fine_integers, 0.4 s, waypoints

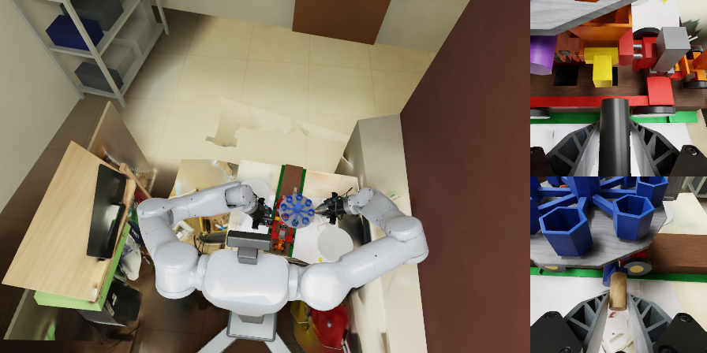R 378 -244 104, 7 70 -71, 100 -8 1, 15. L 321 -32 60, -5 -50 -87, -100 9 0, 28. Camera -155 -47 1355, 48 3 -88, 10 -99 2
37834,-24426,10379,-18474,-17067,-7663,1518,32098,-3201,6042,18268,-20095,4895,2810

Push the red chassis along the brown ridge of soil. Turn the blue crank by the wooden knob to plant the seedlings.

37059,-24198,10416,-18362,-17092,-7601,0,32101,-3200,6042,18269,-20096,4895,1720
